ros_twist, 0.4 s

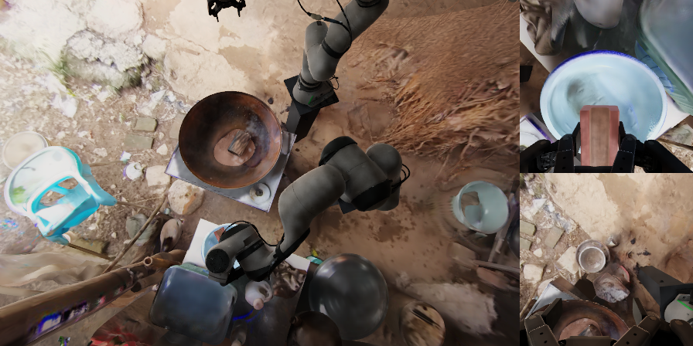R 306 -561 501, 0 0 -100, -99 11 0, 89. L 650 341 315, 3 1 -100, 99 15 3, 47. Camera 493 289 1413, -7 -19 -98, -93 36 0

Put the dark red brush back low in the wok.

right_twist: {linear: {x: 0.000, y: 0.000, z: 0.000}, angular: {x: 0.00, y: 0.00, z: 0.00}}
right_gripper: {position: 0.089}
left_twist: {linear: {x: -0.038, y: -0.276, z: -0.006}, angular: {x: 0.03, y: -0.18, z: -0.66}}
left_gripper: {position: 0.007}
